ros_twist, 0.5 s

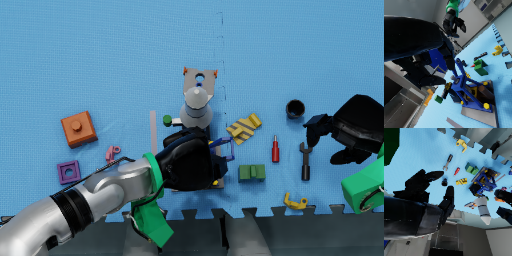R 287 -209 173, -9 28 -95, 61 77 17, 33, tips -3 62 135, -4 104 133, -43 38 56. L 300 9 137, 61 -12 -79, 19 98 0, 27, tips 10 -69 133, 9 -100 134, -37 -38 67. Camera 79 29 1040, 29 -2 -96, -7 -100 0

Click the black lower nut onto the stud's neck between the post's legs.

right_twist: {linear: {x: 0.008, y: -0.002, z: -0.092}, angular: {x: -0.31, y: -0.40, z: 0.32}}
right_gripper: {position: 0.029}
right_thumb: {thumb_x: 0.000, thumb_y: 0.000, thumb_z: 0.000}
right_index: {index_x: 0.000, index_y: 0.000, index_z: 0.000}
right_middle: {middle_x: 0.000, middle_y: 0.000, middle_z: 0.000}
left_twist: {linear: {x: 0.004, y: 0.104, z: 0.024}, angular: {x: -0.20, y: 0.52, z: 0.36}}
left_gripper: {position: 0.034}
left_thumb: {thumb_x: 0.000, thumb_y: 0.000, thumb_z: 0.000}
left_index: {index_x: 0.000, index_y: 0.000, index_z: 0.000}
left_middle: {middle_x: 0.000, middle_y: 0.000, middle_z: 0.000}
